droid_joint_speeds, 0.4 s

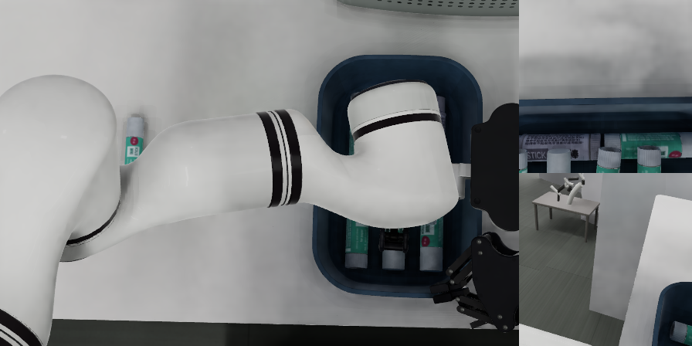R joints 9 98 -115 -68 -81 -74 59, 175 -82 64, -15 81 -57, 95 28 14, 3. L joints -79 -120 145 59 112 71 -166, 254 -37 41, 0 -3 -100, -100 6 0, 18. Camera 140 -2 903, 18 12 -98, 2 -99 -12

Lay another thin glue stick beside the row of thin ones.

[0.00, 0.00, 0.00, 0.00, 0.00, 0.00, 0.00, 1.00, -0.18, 0.26, -0.02, 0.35, -0.22, 0.15, -0.20, 1.00]
